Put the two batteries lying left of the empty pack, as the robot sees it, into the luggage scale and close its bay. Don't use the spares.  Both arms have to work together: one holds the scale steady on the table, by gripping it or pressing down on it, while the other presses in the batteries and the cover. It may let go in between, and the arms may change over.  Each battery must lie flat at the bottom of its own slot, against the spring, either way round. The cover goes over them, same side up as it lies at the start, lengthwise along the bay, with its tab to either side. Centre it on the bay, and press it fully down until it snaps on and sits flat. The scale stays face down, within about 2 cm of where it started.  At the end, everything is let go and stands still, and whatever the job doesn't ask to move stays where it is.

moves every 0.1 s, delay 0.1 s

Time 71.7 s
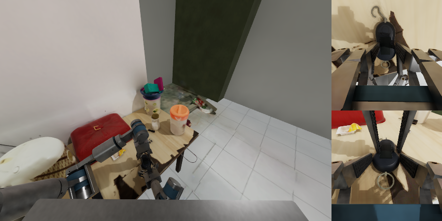C538 R466690345463558573590500544069e569640245 L466686347502600501590498544041e408619300 E500537

hold
hold
L500496500
L500493500
L499494499
L498496497
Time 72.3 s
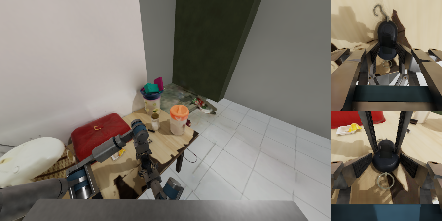C538 R466690345463558573590500544069e570640245 L466686346501600500590499544041e408619299 E500537

L499498498500500500460
L500499500500500500460
L500500500500500500472
L500500500500500500492
hold
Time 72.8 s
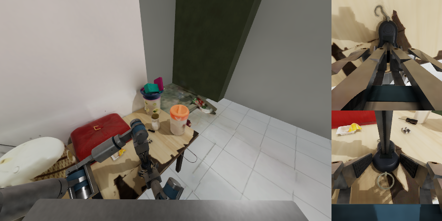C538 R466690345463558573590500544069e570640245 L465685346501600500590499544000e408619299 E500537

hold
hold
L500502500
L501503500
L500503500
L500503500
L500503500
L500502500
L500502500
L500503500
L500502501
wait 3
L500502500
hold
L500498500
L500495501
L500492500500500501540
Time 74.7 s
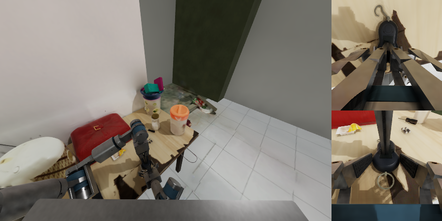C538 R466690345464558573590501544069e569640245 L465685346501600500590499544000e408619299 E500537

L500489500500500500540
L500488500500500500540
L500489500500500500540
L500489501500500500540
L500489501500500500540
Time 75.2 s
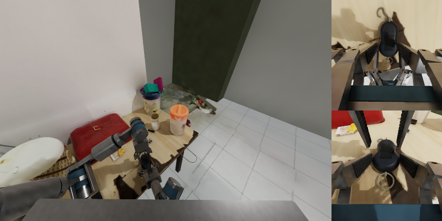C538 R466690345464558573590501544069e569640245 L465681345500600500590500544061e409618300 E500537

L500489500500500500524
L500489500500500500511
L501493500
L501498500
hold
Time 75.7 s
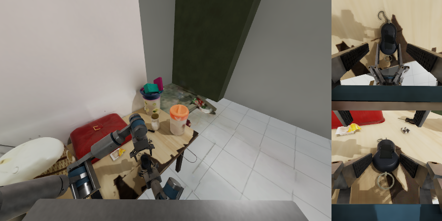C538 R466690345464558573590501544069e569640245 L465677345500600500590500544092e409616302 E500537

hold
R500500500500500500526
R500500500500500500526
R500500500500500500523
R500500500500500500507
